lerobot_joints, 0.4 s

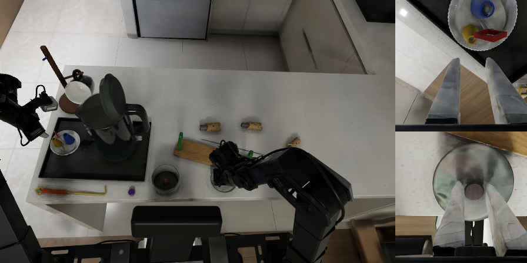R joints 36 113 -41 2 -11 33, 272 -176 52, 31 1 -95, 2 -100 -1, 22. L joints 16 132 -99 52 -9 65, 401 433 111, 12 -13 -98, -76 -66 -1, 25. Camera -5 -3 871, 48 -9 -87, -2 -100 9
{"right_j1.pos": 36.2, "right_j2.pos": 113.4, "right_j3.pos": -40.9, "right_j4.pos": 1.7, "right_j5.pos": -10.6, "right_j6.pos": 33.2, "right_grip.pos": 22, "left_j1.pos": 15.6, "left_j2.pos": 132.3, "left_j3.pos": -99.5, "left_j4.pos": 51.7, "left_j5.pos": -9.3, "left_j6.pos": 65.5, "left_grip.pos": 26}

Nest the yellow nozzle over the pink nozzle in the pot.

{"right_j1.pos": 36.2, "right_j2.pos": 113.4, "right_j3.pos": -40.9, "right_j4.pos": 1.7, "right_j5.pos": -10.6, "right_j6.pos": 33.2, "right_grip.pos": 10, "left_j1.pos": 15.1, "left_j2.pos": 133.0, "left_j3.pos": -97.8, "left_j4.pos": 49.0, "left_j5.pos": -9.3, "left_j6.pos": 65.4, "left_grip.pos": 27}
